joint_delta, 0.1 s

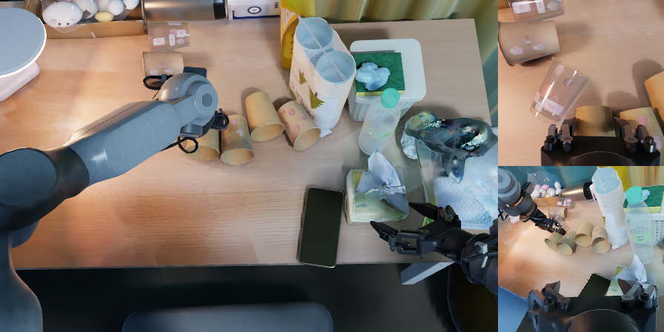R joints 48 -29 -96 123 74 -38 -23, 357 -306 243, 53 52 -67, 41 -85 -34, 89. L joints -15 -82 85 -52 -140 33 -41, 614 21 36, 26 -3 -96, -10 -99 0, 57. Camera 111 -51 1336, 30 -1 -95, -4 -100 0

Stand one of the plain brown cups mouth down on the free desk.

R500531489494525498515500 L493506499488495501493494
